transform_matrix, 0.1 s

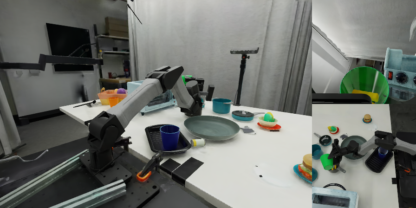R 621 146 212, 73 57 37, 25 29 -92, 67. Camera -155 -383 327, 68 69 -26, 70 -71 -3
matrix: 0.637 0.247 0.730 0.621 -0.767 0.291 0.571 0.146 -0.071 -0.924 0.375 0.212; gripper: 0.067

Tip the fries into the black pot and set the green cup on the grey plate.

matrix: 0.453 0.507 0.733 0.619 -0.820 -0.085 0.566 0.145 0.349 -0.858 0.377 0.216; gripper: 0.062
